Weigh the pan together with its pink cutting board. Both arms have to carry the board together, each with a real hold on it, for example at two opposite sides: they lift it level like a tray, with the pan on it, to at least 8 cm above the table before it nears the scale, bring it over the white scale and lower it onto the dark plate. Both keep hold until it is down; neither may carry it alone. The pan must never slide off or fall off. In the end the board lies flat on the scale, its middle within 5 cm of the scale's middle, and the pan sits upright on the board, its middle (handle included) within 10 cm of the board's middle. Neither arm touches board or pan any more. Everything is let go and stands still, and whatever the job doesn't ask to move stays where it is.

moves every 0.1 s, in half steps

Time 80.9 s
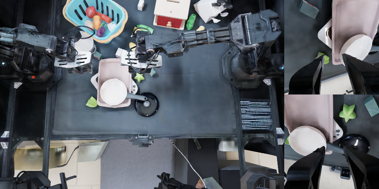C580 R493724313478597489598522501029 L443726314529595488596471500029

R502494500
hold
hold
hold
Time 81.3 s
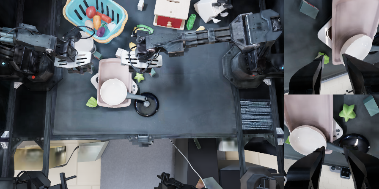C580 R493723313478597489597522501029 L443726314529595488596471500029

hold
hold
hold
hold
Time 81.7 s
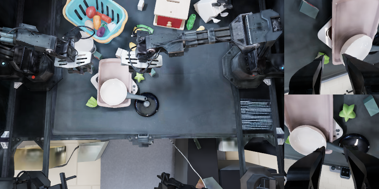C580 R493723313478597489597522501029 L443726314529595488596471500029

hold
hold
hold
hold
